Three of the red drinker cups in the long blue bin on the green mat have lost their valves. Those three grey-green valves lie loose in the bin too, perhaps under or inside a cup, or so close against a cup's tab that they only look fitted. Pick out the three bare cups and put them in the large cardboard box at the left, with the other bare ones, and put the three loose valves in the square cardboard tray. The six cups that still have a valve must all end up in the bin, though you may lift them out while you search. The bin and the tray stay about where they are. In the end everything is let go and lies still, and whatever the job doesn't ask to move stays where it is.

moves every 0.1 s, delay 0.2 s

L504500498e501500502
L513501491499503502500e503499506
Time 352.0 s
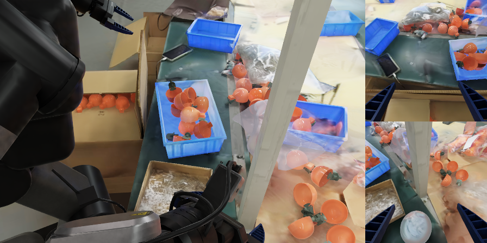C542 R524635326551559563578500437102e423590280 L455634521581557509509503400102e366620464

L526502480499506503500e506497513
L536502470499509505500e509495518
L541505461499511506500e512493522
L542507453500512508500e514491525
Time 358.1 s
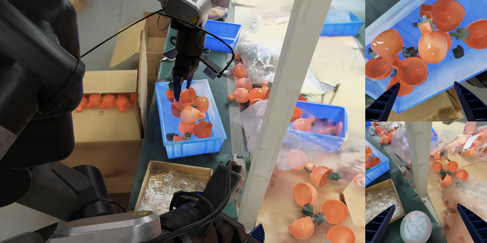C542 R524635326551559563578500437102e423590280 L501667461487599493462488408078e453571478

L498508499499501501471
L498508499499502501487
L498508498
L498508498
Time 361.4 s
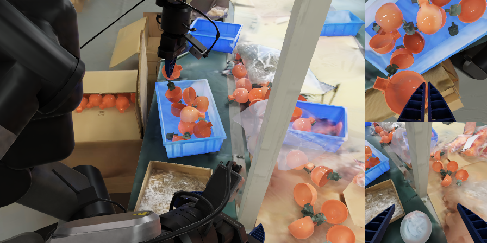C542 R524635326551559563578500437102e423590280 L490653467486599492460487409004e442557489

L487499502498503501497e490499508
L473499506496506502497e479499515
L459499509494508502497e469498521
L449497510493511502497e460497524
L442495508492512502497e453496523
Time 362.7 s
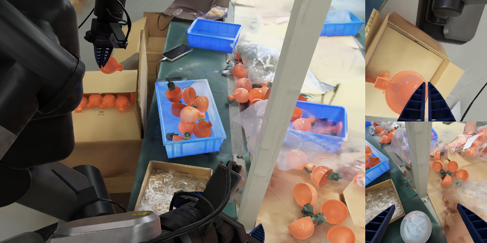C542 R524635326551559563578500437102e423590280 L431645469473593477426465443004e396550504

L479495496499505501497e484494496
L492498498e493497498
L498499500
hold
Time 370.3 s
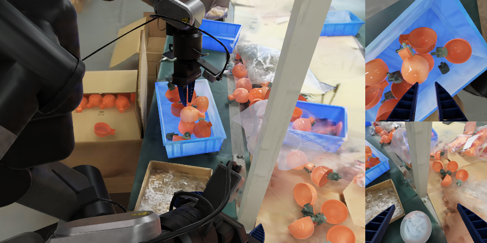C542 R524635326551559563578500437102e423590280 L506669448499598479450481416026e449577482

L515500476503501500500e516500474
L508500486e508499486
L503500496e503499495
hold
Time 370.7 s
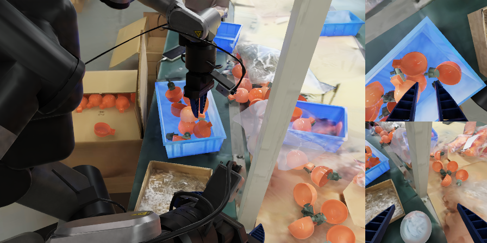C542 R524635326551559563578500437102e423590280 L514670436499599483448485416026e458577469

hold
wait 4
L500505499
L500511498501500499500
L499514498
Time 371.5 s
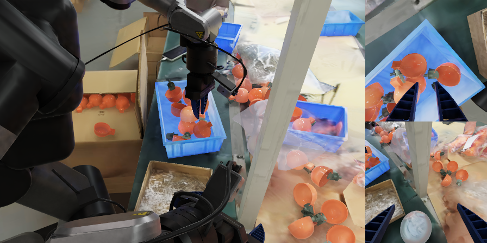C542 R524635326551559563578500437102e423590280 L514670435499599484448485416026e459577468

L499514498
L500514498
L499514498
L499514498
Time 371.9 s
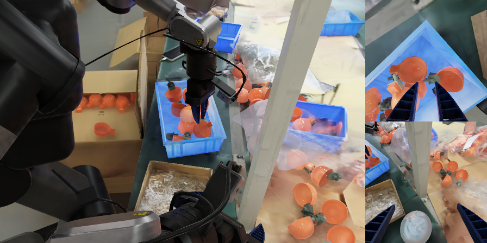C542 R524635326551559563578500437102e423590280 L515674434500599484448487416026e459580466

L499514499
L499514498
L499514498
L499514498
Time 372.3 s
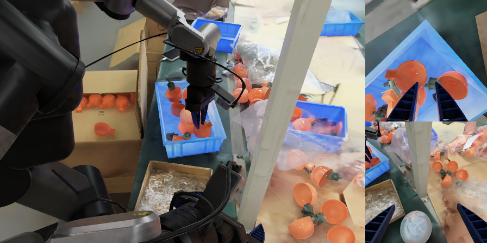C542 R524635326551559563578500437102e423590280 L515680433500599484448487416026e459584463

L499514499
L499512499
L499510499
L499508499
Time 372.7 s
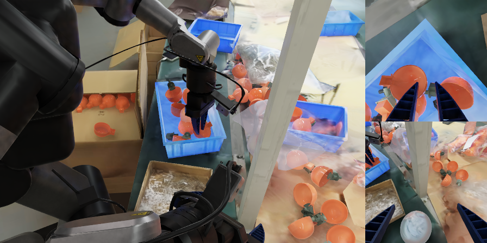C542 R524635326551559563578500437102e423590280 L515685433500599484448487416026e459586461

L499508499
L499507500
L499507500
L499505500500501500474
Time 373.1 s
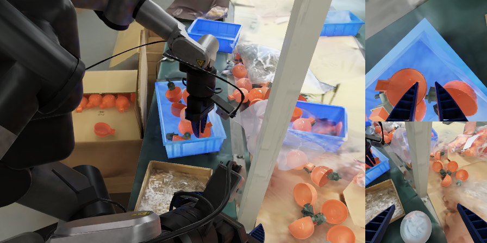C542 R524635326551559563578500437102e423590280 L515688432500599484448487416026e459588459

L499503500500501500474
L499501500500500500488
hold
hold
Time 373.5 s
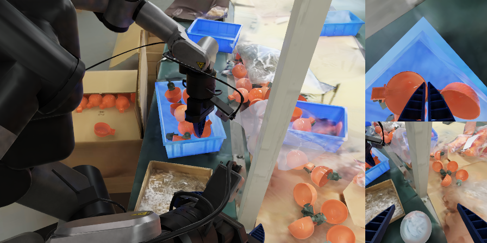C542 R524635326551559563578500437102e423590280 L515689432500599484447487416003e459589458

L500501502
L500497500
L499492498
L500487497
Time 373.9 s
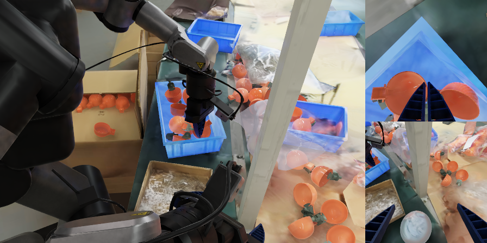C542 R524635326551559563578500437102e423590280 L515689432500599484447486416003e459589458

L500484497
L500479495
L500475494
L501467496
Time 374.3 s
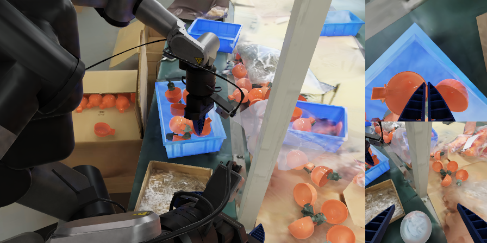C542 R524635326551559563578500437102e423590280 L514684430500599484447486416003e460585461

L501460498
L496455506
L490453512
L482458522
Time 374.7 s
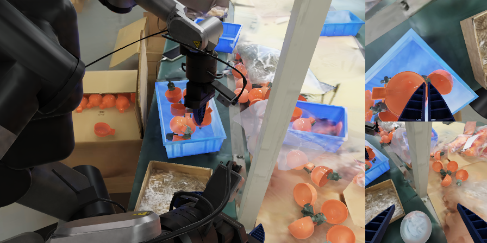C542 R524635326551559563578500437102e423590280 L514670429499599484447486416003e459577466

L476463526
L484480518
L496493504
hold
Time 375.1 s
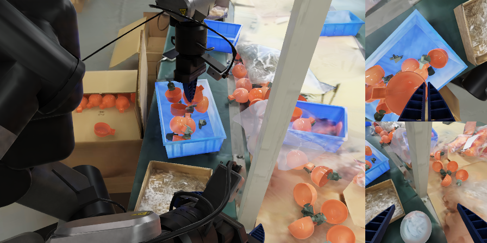C542 R524635326551559563578500437102e423590280 L506654437500599484447487416003e454566478

hold
hold
L498500501e498501503
L493501505497501500498e492504510
L484503513494502501498e482509520
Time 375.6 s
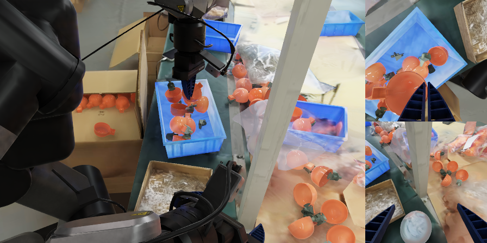C542 R524635326551559563578500437102e423590280 L506653437500599484447487416003e452566480

L477504520492502501498e472513528
L470504526492502500498e462514533
L463504533492503498498e451513535
L457503539493504497498e442511534
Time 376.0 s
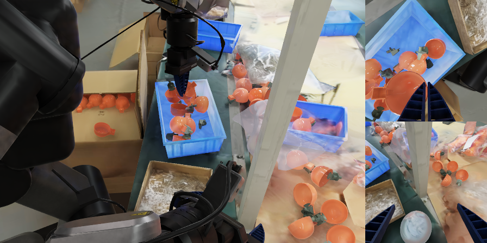C542 R524635326551559563578500437102e423590280 L497654444499597474443478420003e440569490

L451501545496503497498e436506530
L445499547500504497498e433498524
L440497548503506497498e432490518
L436494546505508499498e434483511
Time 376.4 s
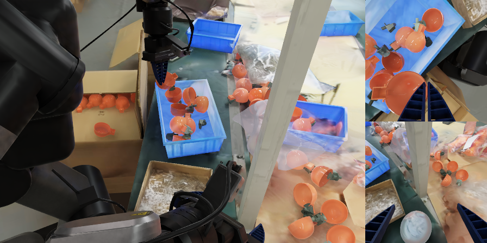C542 R524635326551559563578500437102e423590280 L481654459502595468437476426003e420572501

L435492543508510501498e441476504
L437491537509511502498e449471498
L441489531509512503498e458468494
L448489525509512505498e468469492
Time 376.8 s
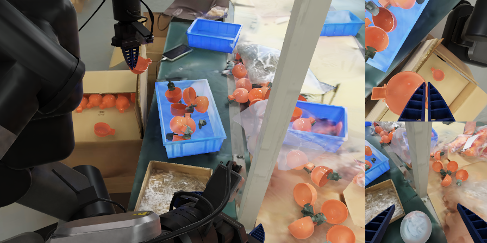C542 R524635326551559563578500437102e423590280 L455651478500597476427484434003e395564505

L458489518508510505498e478473492
L468491512506508504498e485479493
L480495507504505503498e492487496
L492499503e498495498
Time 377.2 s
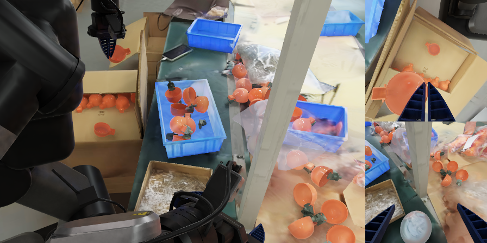C542 R524635326551559563578500437102e423590280 L436646487492599489418487445003e383553503

L498500502
hold
hold
hold
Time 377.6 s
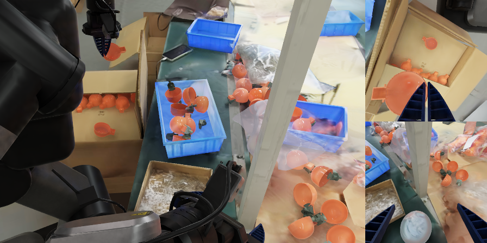C542 R524635326551559563578500437102e423590280 L433645488490599491416486447003e381550502

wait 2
L501507503e501505501
L503527510499501499498e504519505
L503555516498503499498e508538507
L492581519498504502498e511554506
L477599514498507505498e512564501
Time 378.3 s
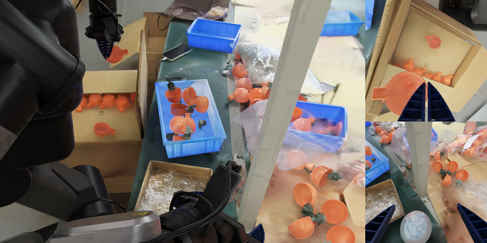C542 R524635326551559563578500437102e423590280 L434653492491599492415488449003e382556503

L460608505499511508498e510568494
L448604494500515510498e508566487
L445589485500517510498e505558483
L452567482499515508498e502544483
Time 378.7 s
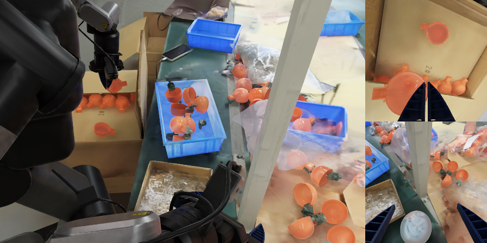C542 R524635326551559563578500437102e423590280 L424693498482598494409481462003e386580502

L468540485499510505498e501527488
L487516493499503502498e500510495
L498504497
L501501498
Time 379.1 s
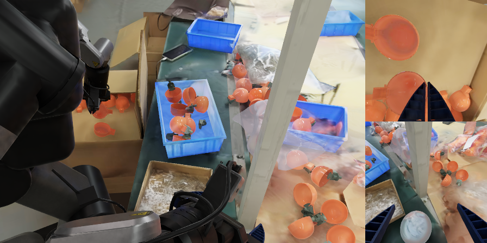C542 R524635326551559563578500437102e423590280 L408717493472596498406472479003e388596497

L502501498
L501501498
L502500498
L502500498
L502500498
L501501498
L501501498
L501500498
L501500498
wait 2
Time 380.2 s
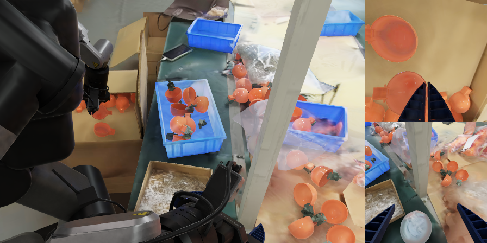C542 R524635326551559563578500437102e423590280 L407717493472596497406472479003e388597497

hold
L501504499
L501508499501500499498
L500509499
L498508499
L498507499
